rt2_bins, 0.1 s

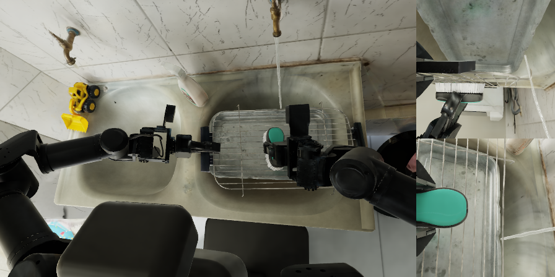R 343 -160 116, 42 36 -84, 15 -93 -33, 49. L 331 24 129, 4 -90 -42, 2 -42 91, 15. Camera 145 -196 867, 27 30 -91, 8 -95 -29

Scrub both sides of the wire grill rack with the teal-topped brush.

0 128 120 126 125 129 124 252 128 128 128 128 128 128 255
